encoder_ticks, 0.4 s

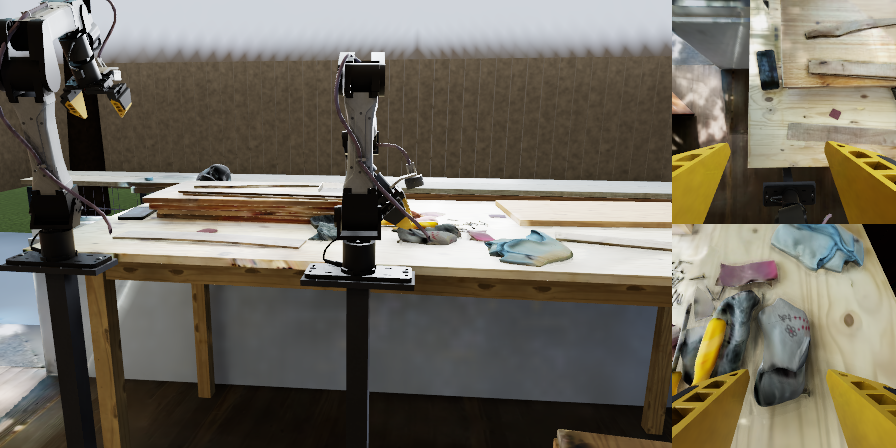R joints 5 109 65 -55 43 99, 304 -396 49, -5 -68 -73, -100 3 4, 74. L joints 13 77 97 -83 7 10, 278 354 305, 47 -1 -88, 2 -100 2, 94. Camera -956 -406 326, 96 14 -22, 14 -99 0
2102,3287,2787,1425,2534,3175,74,2199,2927,3152,1104,2130,2165,94

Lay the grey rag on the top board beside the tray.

2101,3283,2795,1427,2534,3177,76,2199,2927,3152,1104,2130,2165,94
